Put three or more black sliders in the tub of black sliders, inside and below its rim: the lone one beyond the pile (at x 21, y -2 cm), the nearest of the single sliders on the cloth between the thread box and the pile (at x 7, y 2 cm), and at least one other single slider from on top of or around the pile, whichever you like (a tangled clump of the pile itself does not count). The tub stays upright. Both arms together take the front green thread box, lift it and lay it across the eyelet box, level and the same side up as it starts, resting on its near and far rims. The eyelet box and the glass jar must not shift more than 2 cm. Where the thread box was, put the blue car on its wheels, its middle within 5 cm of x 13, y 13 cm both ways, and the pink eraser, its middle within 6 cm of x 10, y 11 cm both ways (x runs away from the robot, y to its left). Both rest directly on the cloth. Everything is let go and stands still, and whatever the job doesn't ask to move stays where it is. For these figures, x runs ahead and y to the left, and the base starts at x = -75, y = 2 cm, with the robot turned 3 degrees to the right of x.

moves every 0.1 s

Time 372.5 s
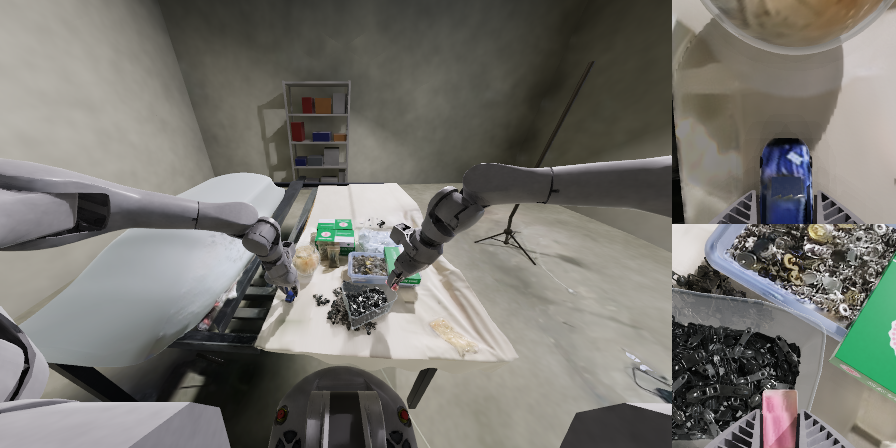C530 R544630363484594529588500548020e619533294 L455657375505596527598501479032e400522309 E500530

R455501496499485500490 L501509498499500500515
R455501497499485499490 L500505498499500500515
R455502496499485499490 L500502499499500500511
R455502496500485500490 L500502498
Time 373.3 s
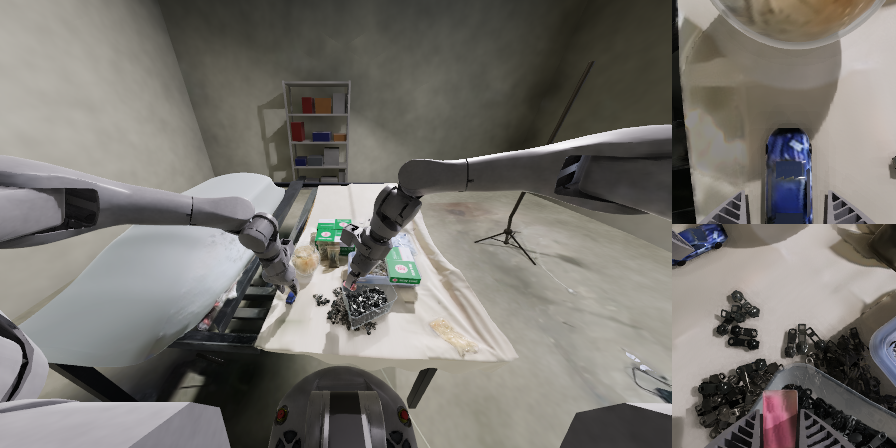C530 R508631363475594522565500576020e597533315 L453651372504597526598501478045e398519306 E500530

R456503495499488500490 L472460499
R455503495499488499490 L461463504
R455503494499489499490 L458467507
R455503494499489499490 L459470507
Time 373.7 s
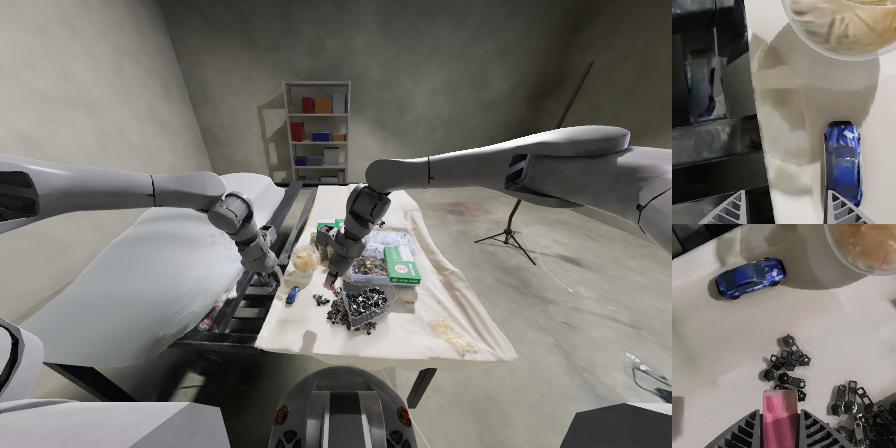C530 R490632363472594517552500585020e583534321 L439637372505597525598501478045e391513297 E500530

R457509494499490499490 L470478506
R458515494499491500490 L480484505
R464525493499493500490 L491492503
R470532492499496500490 L497496503
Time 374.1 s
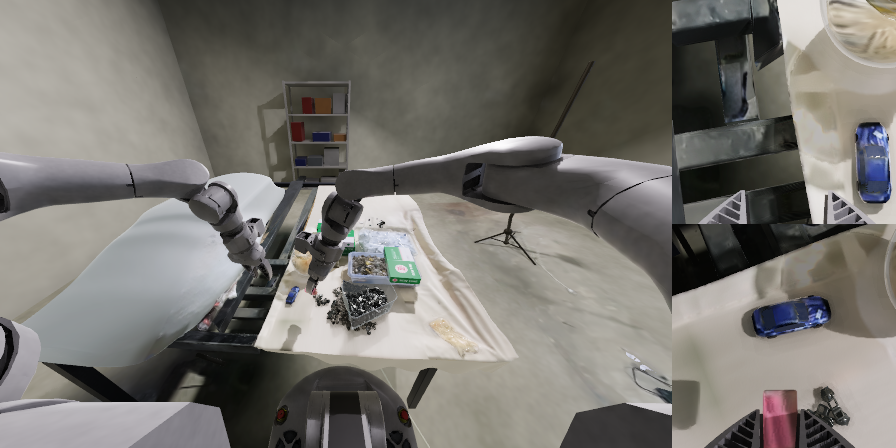C530 R475639363471595515543499590020e569538324 L432633373504597526598501479045e388511293 E500530

R475537492 L499498502
R479539493 L499498502
R486536494 L500498501
R492532494e489526495 L500498501
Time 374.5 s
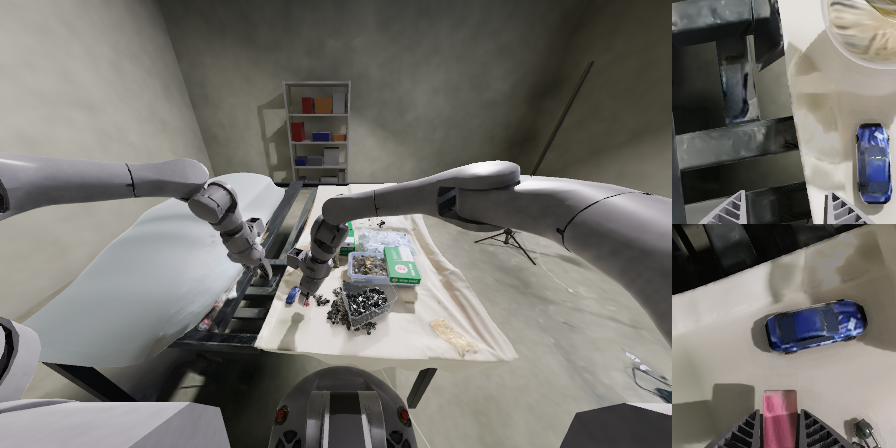C530 R468653362471594515543499590020e562547324 L431632374504597526598501479045e388511293 E500530

R496523495e494520496
R498517493
R499508496
R499503497
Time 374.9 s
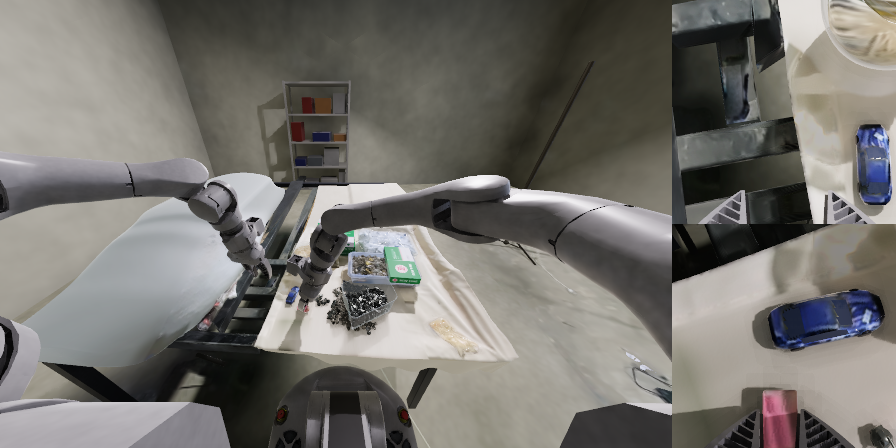C530 R468658361471595514543500590020e561552323 L431632374504597526598501479045e388511293 E500530

R499501498
R499501498
R499501498
R499501498
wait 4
R500500500500500500520
